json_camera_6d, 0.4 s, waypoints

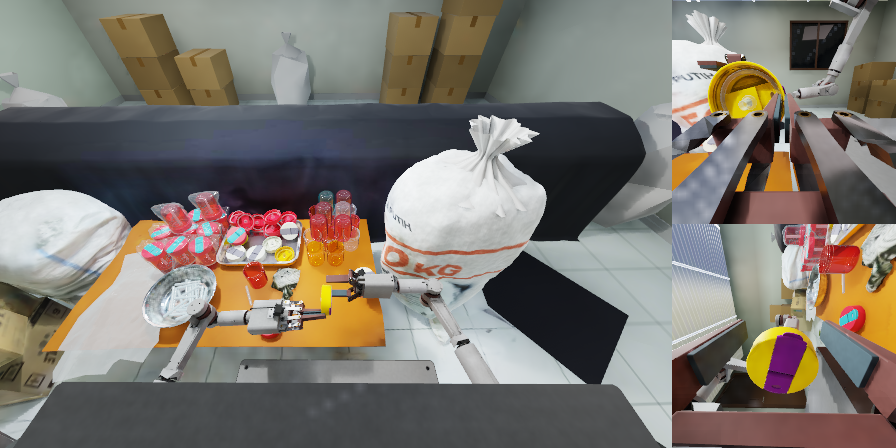R -28 184 674, -100 0 1, 1 68 73, 77. L -43 244 619, 99 -9 -11, -1 73 -68, 4. Base. Camera 842, 0 -68 -73
{"right": {"position": [-0.028, 0.184, 0.674], "rotation": [0.002, -0.734, 0.679, 0.008, 0.679, 0.734], "gripper": 0.077}, "left": {"position": [-0.043, 0.244, 0.619], "rotation": [-0.141, -0.674, -0.725, -0.009, 0.733, -0.680], "gripper": 0.004}, "base": [0.000, 0.000, 0.000]}

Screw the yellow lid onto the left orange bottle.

{"right": {"position": [-0.029, 0.196, 0.659], "rotation": [0.009, -0.734, 0.679, -0.003, 0.679, 0.734], "gripper": 0.078}, "left": {"position": [-0.044, 0.245, 0.619], "rotation": [-0.138, -0.674, -0.726, -0.009, 0.734, -0.679], "gripper": 0.000}, "base": [0.000, 0.000, 0.000]}
